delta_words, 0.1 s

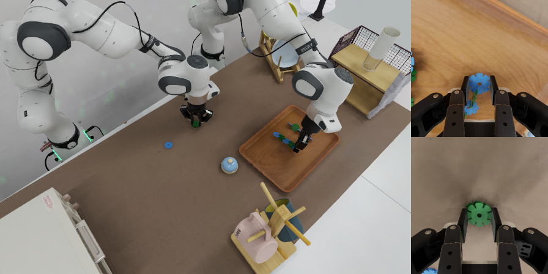R -46 939 701, -5 100 1, 97 5 -23, 32. L 363 921 563, -19 96 -18, -42 -25 -87, 32. Camera 957, 0 83 55, 100 1 0

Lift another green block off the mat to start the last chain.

R left 2 up 7 tipaway 0 close 6 L right 0 close 32
